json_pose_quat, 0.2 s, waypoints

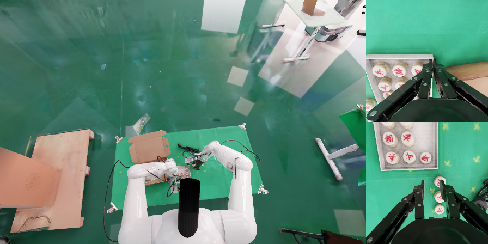R 398 -89 53, 0 25 -97, 100 -2 -1, 31. L 300 74 18, -3 1 -100, 0 100 1, 2. Camera 55 0 1442, 48 -2 -88, -7 -100 -2
{"right": {"position": [0.398, -0.089, 0.053], "rotation": [0.089, -0.710, -0.693, -0.085], "gripper": 0.031}, "left": {"position": [0.300, 0.074, 0.018], "rotation": [0.016, -0.001, -1.000, -0.003], "gripper": 0.002}}

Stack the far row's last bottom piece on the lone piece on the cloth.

{"right": {"position": [0.393, -0.061, 0.054], "rotation": [0.088, -0.704, -0.699, -0.087], "gripper": 0.030}, "left": {"rotation": [0.015, -0.001, -1.000, -0.003], "gripper": 0.000}}
